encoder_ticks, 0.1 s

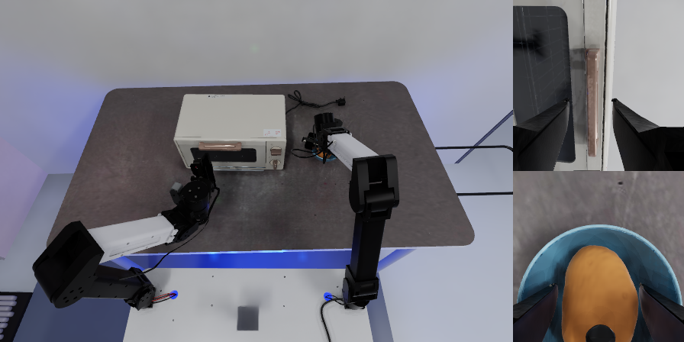R joints 8 118 87 -27 16 25, 510 -286 48, 50 -21 -84, -38 -92 1, 69. L joints -43 82 32 41 -40 -96, 357 122 191, 99 -3 -11, 11 -1 99, 36. Camera -108 -38 865, 54 1 -84, 0 -100 -2
2136,3394,3042,1740,2229,2334,69,1563,2976,2414,2513,1589,959,36

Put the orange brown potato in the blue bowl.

2137,3390,3041,1734,2233,2341,70,1563,2976,2414,2513,1589,959,34
